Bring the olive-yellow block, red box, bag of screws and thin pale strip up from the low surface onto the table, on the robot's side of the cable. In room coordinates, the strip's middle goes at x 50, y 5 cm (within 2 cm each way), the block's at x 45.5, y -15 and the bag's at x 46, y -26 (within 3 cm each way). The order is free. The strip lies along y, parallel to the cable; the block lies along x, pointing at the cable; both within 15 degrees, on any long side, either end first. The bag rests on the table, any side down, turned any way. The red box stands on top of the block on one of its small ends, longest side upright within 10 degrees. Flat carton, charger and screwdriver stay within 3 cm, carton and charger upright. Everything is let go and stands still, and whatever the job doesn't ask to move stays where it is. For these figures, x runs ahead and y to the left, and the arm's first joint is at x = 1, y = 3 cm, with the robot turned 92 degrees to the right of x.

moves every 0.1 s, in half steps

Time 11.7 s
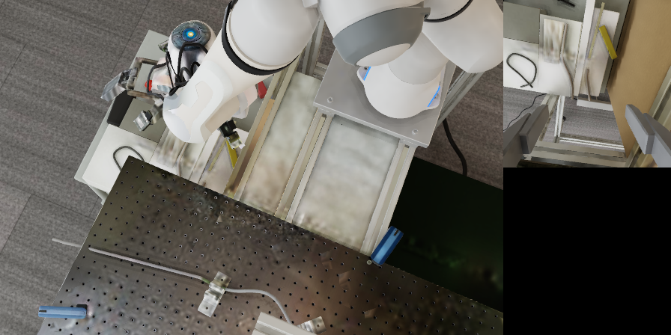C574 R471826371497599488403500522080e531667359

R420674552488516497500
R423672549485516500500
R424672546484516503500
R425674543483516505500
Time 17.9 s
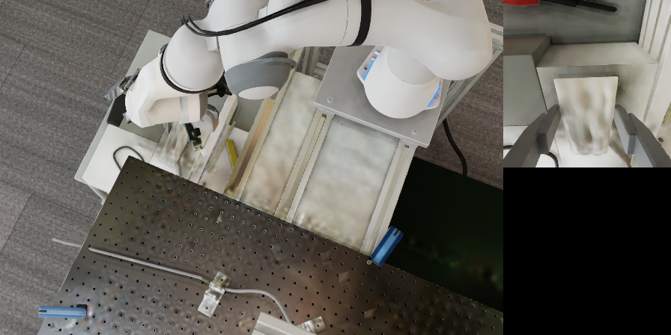C574 R452891388491596475409502542055e501728376

R567292449503520488490
R579280442503522488490
R591282443503522488490
R602288445503522488490
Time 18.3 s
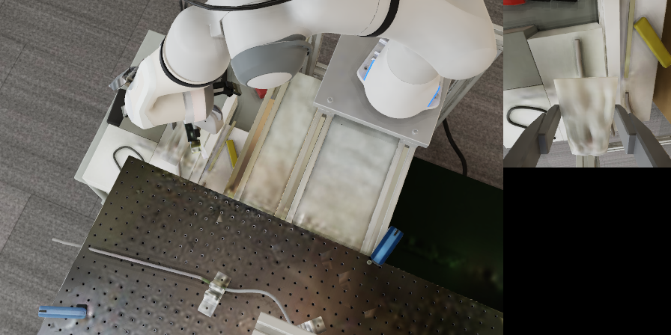C574 R459866380493597478415506552055e505703369

R608294449503524488490
R612300447503524488490
R613304444504526489490
R614314435505530491490
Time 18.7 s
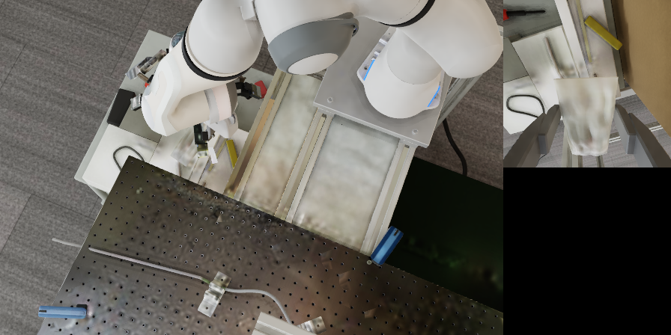C574 R469845373496598480422509562055e515682364

R617320427503534492490
R619334413503540492490
R621344406501544493490
R617360393501556493490
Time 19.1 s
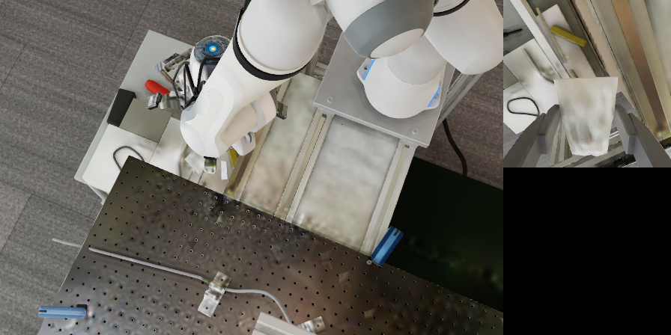C574 R484823359497599485439510579055e537662360

R613374383500564491490
R593400379500574491490
R575418376499584492490e614446522
R545438372498592496490e585468500
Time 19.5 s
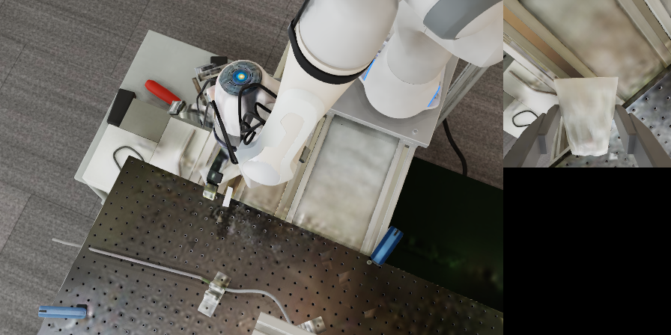C574 R494811343497599488467511594055e553653360

R519454368499598503490e567486478
R485468365503600512490e553506442
R456478364508600518490e553526407
R424494365514598527490e565556358
